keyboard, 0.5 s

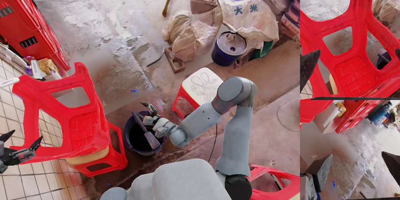R -61 984 333, -70 34 63, 29 -67 68, 74. L -418 613 117, 15 57 81, 98 1 -19, 101. Camera 1637, 0 93 36, 100 0 0

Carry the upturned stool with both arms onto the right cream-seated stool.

R> a55 r102 s64 i26 q21 l2 z21 L> a47 f22 w8 q14 l3 x41
